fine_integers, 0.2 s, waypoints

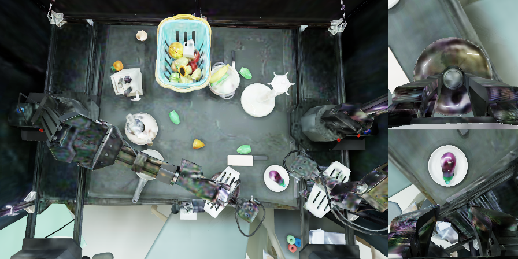R -211 -358 145, -10 -4 -99, 78 -62 -5, 38. L -244 -112 76, -21 -34 -92, -87 49 1, 26. Camera -101 7 717, 10 -1 -99, 3 -100 1
-21128,-35841,14512,-28180,-13694,1733,3777,-24382,-11233,7640,13991,-23900,2720,2593

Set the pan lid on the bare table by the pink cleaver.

-21118,-35850,14522,-28189,-13711,1729,3826,-24338,-12929,7162,14040,-23788,2878,0
